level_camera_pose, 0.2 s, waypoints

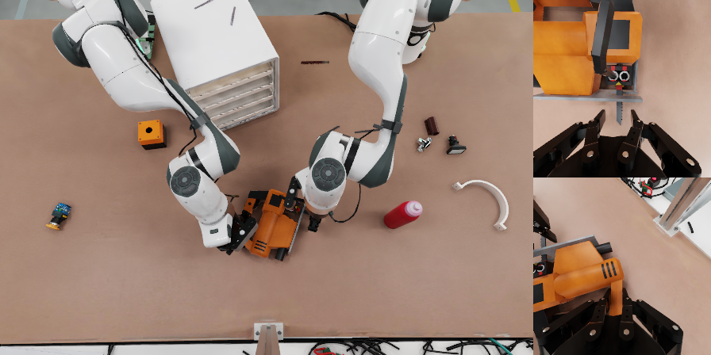R -76 963 145, 30 93 -22, -60 1 -80, 25. L 146 972 221, 6 100 -2, 32 0 95, 55. Camera 1010, -1 94 34, 100 1 0
R481741286530593478440501420025 L537743305506600498532500595055

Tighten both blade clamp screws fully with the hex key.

R481741286530593478440501420000 L537740306507600498532500595055
